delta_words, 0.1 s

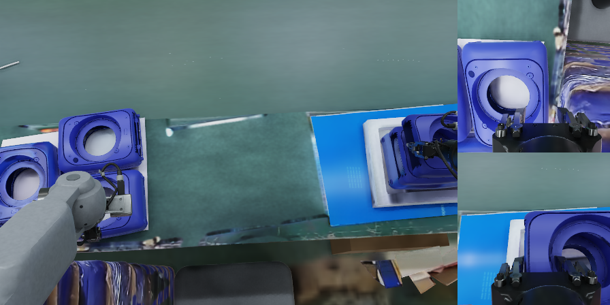R 492 884 317, -3 89 45, 100 0 5, 47. L -330 909 114, -22 97 -2, 14 2 -99, 48. Camera 1045, 0 95 32, 100 0 0

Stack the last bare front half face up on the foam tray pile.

R left 1 down 10 near 1 tipaway 1 ccw 1 tipright 1 close 44 L right 0 tipaway 0 open 1
